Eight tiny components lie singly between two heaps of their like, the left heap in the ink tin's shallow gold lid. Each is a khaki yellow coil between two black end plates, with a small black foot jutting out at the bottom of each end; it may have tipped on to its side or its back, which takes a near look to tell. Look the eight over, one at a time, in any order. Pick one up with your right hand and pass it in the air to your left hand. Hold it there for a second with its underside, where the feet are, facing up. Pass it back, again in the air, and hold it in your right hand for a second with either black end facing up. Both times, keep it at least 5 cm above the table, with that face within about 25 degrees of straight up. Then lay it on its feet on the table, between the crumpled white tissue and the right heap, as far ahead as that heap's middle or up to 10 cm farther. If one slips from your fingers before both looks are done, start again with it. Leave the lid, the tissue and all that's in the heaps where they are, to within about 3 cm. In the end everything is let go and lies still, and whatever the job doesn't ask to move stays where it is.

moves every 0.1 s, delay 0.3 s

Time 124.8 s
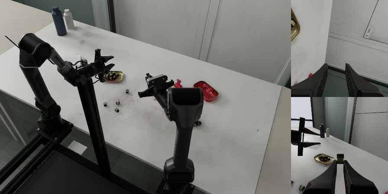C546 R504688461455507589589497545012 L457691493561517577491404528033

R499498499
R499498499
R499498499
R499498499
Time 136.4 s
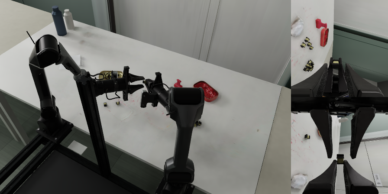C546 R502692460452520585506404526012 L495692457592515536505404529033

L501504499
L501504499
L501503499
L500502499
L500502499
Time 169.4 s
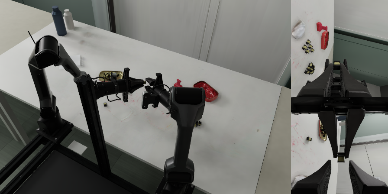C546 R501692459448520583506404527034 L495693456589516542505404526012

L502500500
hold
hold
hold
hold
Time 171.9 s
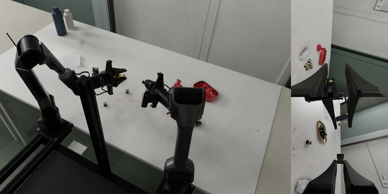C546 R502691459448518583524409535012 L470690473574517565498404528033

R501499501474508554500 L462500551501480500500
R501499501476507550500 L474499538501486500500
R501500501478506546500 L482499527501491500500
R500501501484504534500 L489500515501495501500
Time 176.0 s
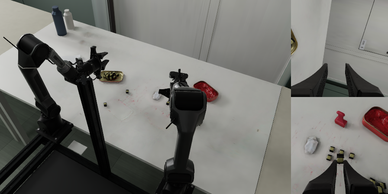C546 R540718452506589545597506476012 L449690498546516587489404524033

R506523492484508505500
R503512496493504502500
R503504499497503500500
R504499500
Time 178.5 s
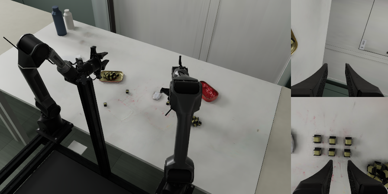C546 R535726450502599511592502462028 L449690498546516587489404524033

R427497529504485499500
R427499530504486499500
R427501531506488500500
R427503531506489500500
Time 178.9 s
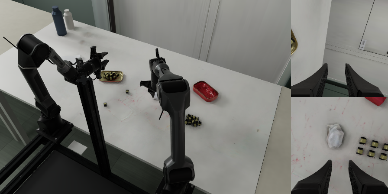C546 R511721461502599517598502480032 L449690498546516587489404524033

R440506525506491501500
R453508519504493501500
R472508511502496500500
R486506506
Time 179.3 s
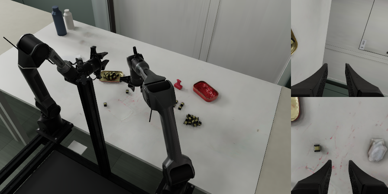C546 R487722472499597524600503494032 L449690498546516587489404524033

R494503501
R496501500
R497500500
R497500500
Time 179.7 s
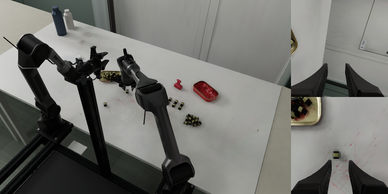C546 R481725475498597525600503496032 L449690498546516587489404524033

R497500499
R497500499
R497500499
R498500499
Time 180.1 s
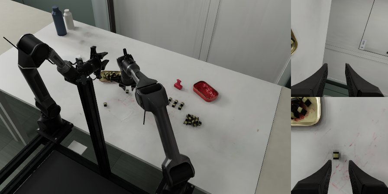C546 R480725475498597525600503496032 L449690498546516587489404524033

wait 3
R497504501499499500500
R494508502497499500500
R493517501494499500500
R494525499492499500500
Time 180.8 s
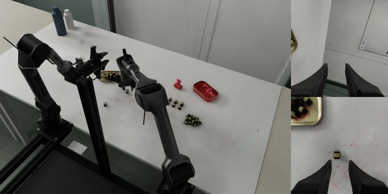C546 R480725475498597525600503497032 L449690498546516587489404524033

R496522498493499500500
R497516498496499500500
R499506499
R498501500
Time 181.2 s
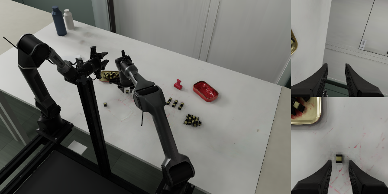C546 R478731475499598519600502497032 L449690498546516587489404524033

hold
R498499500
hold
hold
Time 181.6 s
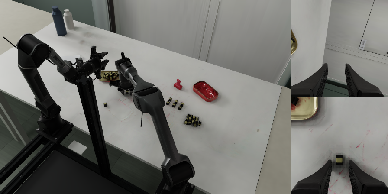C546 R478733475500598518600501497032 L449690498546516587489404524033

hold
hold
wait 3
R500499500500500500476
R500499500500500500476
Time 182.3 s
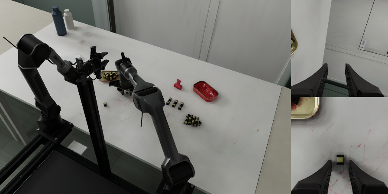C546 R478733475499598518600502497032 L449690498546516587489404524033

R500499501500500500489
R500500500
hold
R501502498
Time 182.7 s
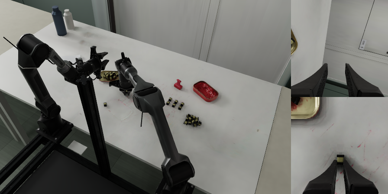C546 R478733475499598518600502497012 L449690498546516587489404524033

R502496498500500500505
R502491498501499500500
R503485497507489497500
R504479498513479494500
R507476499521467490500 L503500495502502502500
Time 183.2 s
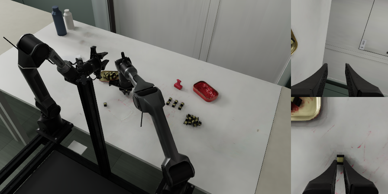C546 R478732475499598518600502498012 L449690498546516587489404524033

R507474500526460488500 L506501489503505505500
R508474499529456487500 L512501477509510515500
R508475499531455486500 L516503466515515524500
R509475498532455486500 L519501460523520533500
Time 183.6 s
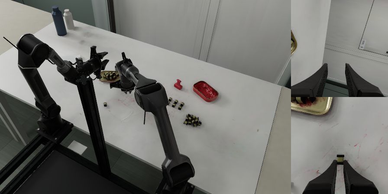C546 R481726473498594533596493527012 L450689498547515587490403522033

R510474497533455486500 L519500459529521538500
R513473495534457486500 L519500461533522540500
R514472493535459486500 L518500464536521540500
R516471490537461487500 L516501467538521538500
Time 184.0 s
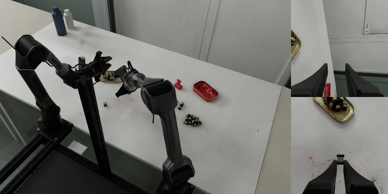C546 R483719473485580558568466565012 L456689487559516579525403500033

R517469487539463487500 L515501468539520537500
R521466481541467488500 L515500470540520536500
R525463476542470490500 L515500471542519535500
R528462473538478492500 L514501473543519533500
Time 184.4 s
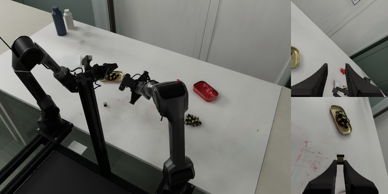C546 R489710471464558574530433567012 L463689477571515569558432455033

R529463471533484495500 L514503473543518533500
R521471476523491497500 L514502474544518531500
R515478481515495499500 L514502475545518530500
R507487488507498500500 L515502477546518528500
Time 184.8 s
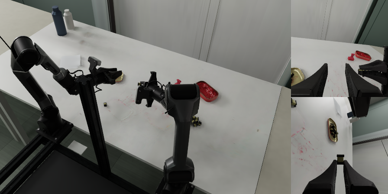C546 R498698464447529580507408538012 L469688468580515558560487421033

R501493492503498501500 L516503477547518527500
R500496495 L519503478548518525500
R499498495 L521502479548518524500
R499498495 L525502481549517522500
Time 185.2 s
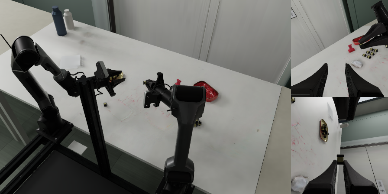C546 R502693461445520581505404527012 L474689460586516548536548420033

R499497496 L528503481549517521500
R499498497 L531505486534513514500
R499499498 L533504491519510508500
L525503496507505503500
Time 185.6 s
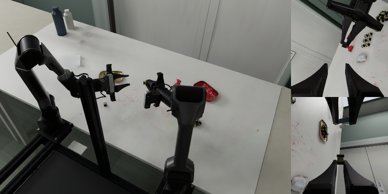C546 R502693460444519581505404527012 L482690453591517538502589455033

L516503498502503501500
L507505499
L503504499
L502503499
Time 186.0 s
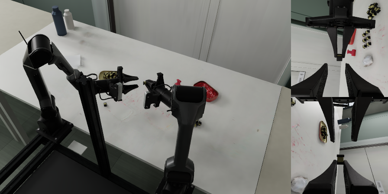C546 R502692460444519580505404527012 L491691452593516533493596472033

L501502500
hold
hold
hold
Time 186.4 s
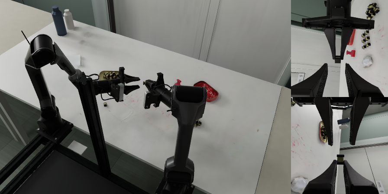C546 R502692460444519580506404527012 L492692452593517532492596472033

L503501500
L507501499499499500500
L512502501499497501500
L516504503499496501500
L512505504499497502500
L507505504
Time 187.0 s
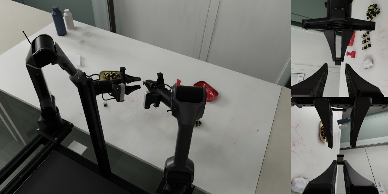C546 R502692460444519580506404527012 L494692451593516532493596472033

L503504502
L501504501
L500504500
L499504500
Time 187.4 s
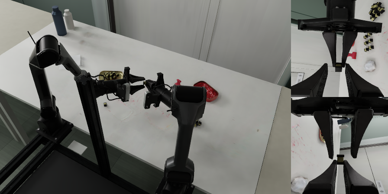C546 R502692460444519580506404527012 L498692452593517534494595471033

L499503500
L499503500
L499502500
hold
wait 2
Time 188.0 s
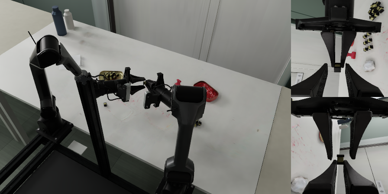C546 R502692460444519580506404527012 L498693453592518534493595471033

hold
hold
L500499500501500499475
L500500500501500499475
L500500500500500499487
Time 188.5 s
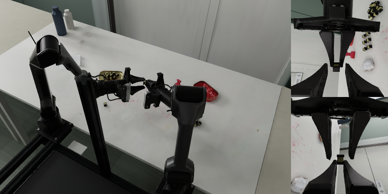C546 R502692460444519580506404527012 L497693453592518534492595470033

hold
hold
hold
R500500500500500500522 L499500500500500500504
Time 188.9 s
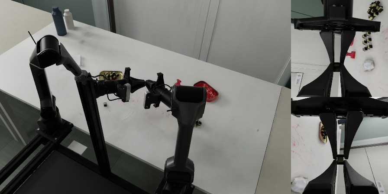C546 R502693460444519580506404527012 L497693453592518534492595471012

R500499500500500500522
R500499500500500500513 L496499499
L493499499
L489497498486497495500
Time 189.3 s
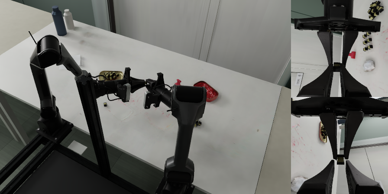C546 R502692460444519580506404527033 L498693453592518535493595471012

L486494497473495489500
L488493498458493483500
L491493498449492479500
L495494499445491477500
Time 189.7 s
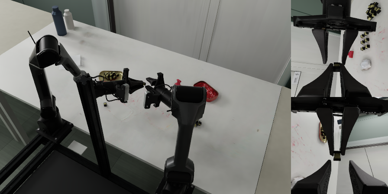C546 R502692460444519580506404527034 L495694452592519535496591459012

L497494499444491477500
L498494500447492478500
L499495500450493480500
L499495501462494484500
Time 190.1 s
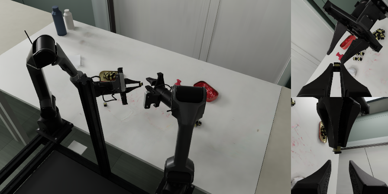C546 R502692460444519580506404527034 L493692452592517535522551417012

L499496500473496489500
L499496500487498494500
L499496500495499497500
L499496500
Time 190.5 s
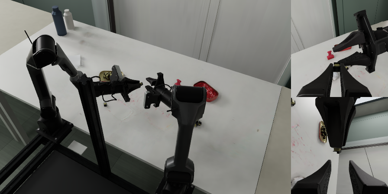C546 R502692460444519580506404526034 L492691453592516535535502407012

L499496500
L499497500
L499497500
L499497500
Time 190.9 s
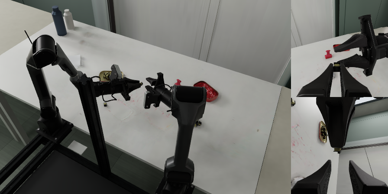C546 R502692460444519580506404526034 L492691453592515535536498407012

L500497500
hold
hold
hold
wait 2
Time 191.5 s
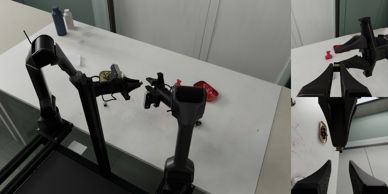C546 R502692460444519580506404526034 L492690453592515536536497407012

hold
hold
hold
hold
hold
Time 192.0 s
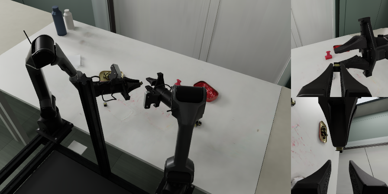C546 R502692460444519580506404527034 L492690453592515536536497407012

hold
hold
hold
hold
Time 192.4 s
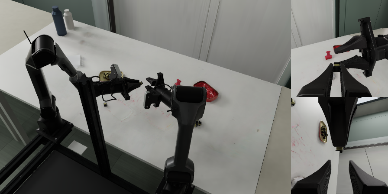C546 R502692460444519580506404527034 L492690453592515536536497407012

L500501500495499498500
L500501500490498497500
L500501500475496492500
L500501500464493487500
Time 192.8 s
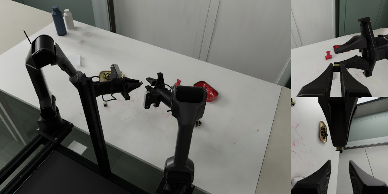C546 R502692460444519580506404527034 L492690453592515536536497407012

L501501500453491483500
L501500501447489480500
L502500502444488478500
L503500502443487477500
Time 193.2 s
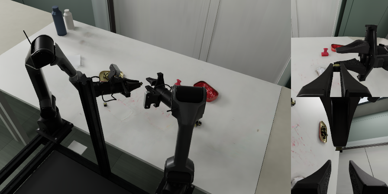C546 R502692460444519580506404527034 L492691453592515537540462417012

L504500502444487477500
L505502502444487477500
L507502503445487476500
L509503504445487476500
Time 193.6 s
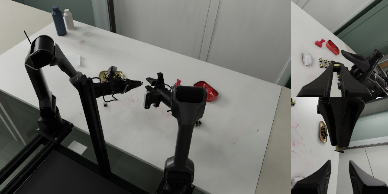C546 R502692460444519580506404527034 L492691454589516542533412464012

L510506505463490484500
L510508506479494492500
L508508504493498499500
L506506503
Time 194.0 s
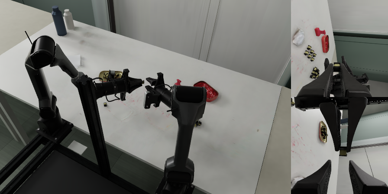C546 R502692460444519580506404527034 L494691455587517546506403523012

L504506502
L502506502
L501506501
L501506501
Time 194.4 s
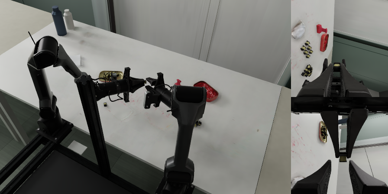C546 R502692460444519580506404527034 L496692456587517547503404529012

L501506501
L501504501
L501502501
hold
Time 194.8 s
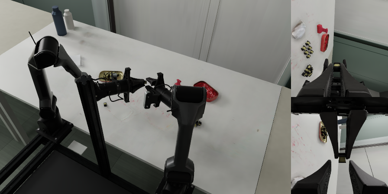C546 R502692460444519580506404527034 L496693456587518547504404529012

hold
hold
hold
R500500500500500500474
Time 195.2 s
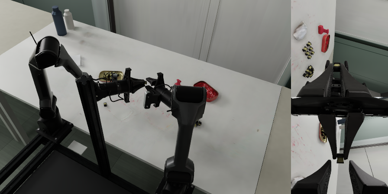C546 R502692460444519580506404527034 L496693456586519547505404529012

R500500500500500500474
R500500500500500500487
hold
hold
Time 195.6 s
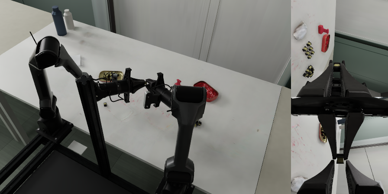C546 R502692460444519580505404527012 L496693456586519547505404529012

hold
R500500500500500500504 L500500500500500500522
L499500500500500500522
L493499499500500500513
L487498497
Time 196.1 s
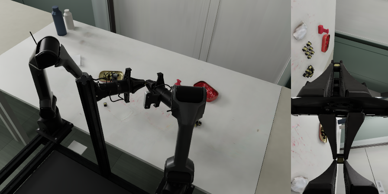C546 R502692460444519580505404527012 L496693456586519547505404529021

L470497504499497500500
L456494511500494500500
R500498500498501505500 L443493525500488499500
R500497500496502509500 L436493536501484499500
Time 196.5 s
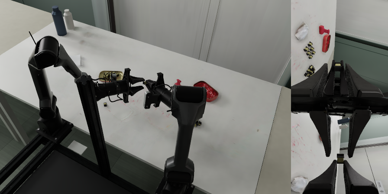C546 R502692460444519580505404527012 L493693456586520547506405529033

R500494500489504521500 L434493545501479499500
R500491500484506531500 L435493549501477498500
R500489500479507542500 L437494551502475498500
R500489499475508549500 L438496552501474499500
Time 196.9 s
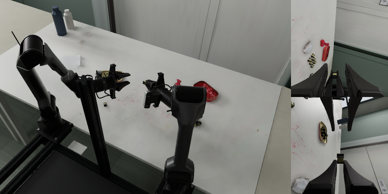C546 R502692460444519580514406532012 L473692466577520561501405530033

R500490499473507552500 L439495553501473499500
R500490499473507553500 L439495554502473499500
R499490499475505549500 L441496554501473499500
R499490499478504546500 L443496555501474499500
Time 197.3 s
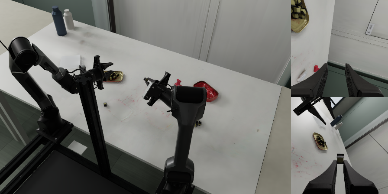C546 R504690461444514582558436550012 L452690484555518581491404527033

R499491499484503535500 L451497550502477499500
R499492498489502525500 L456499545501480500500
R499495498495501513500 L468498532501486500500
R498497498498501506500 L477496523502490500500
